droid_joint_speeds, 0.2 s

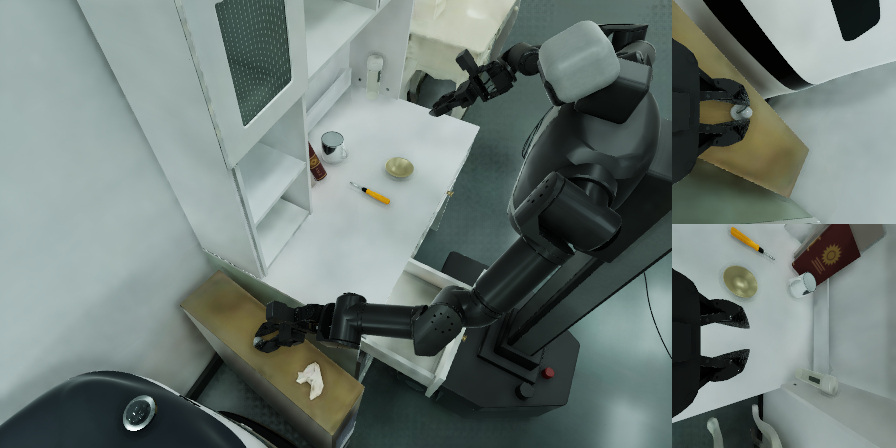R joints 38 -70 -24 -128 -89 33 -32, 430 -374 169, 69 2 -73, 3 -100 0, 37. L joints -23 33 -15 -47 53 13 17, 553 570 -48, 65 41 -64, 53 -85 0, 24. Camera 160 805 1118, 28 -50 -82, -87 -49 0

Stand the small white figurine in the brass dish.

[-0.01, -0.01, 0.02, 0.01, 0.00, -0.01, 0.00, 0.59, 0.23, 0.15, 0.08, -0.53, 0.18, 0.23, 0.26, 1.00]
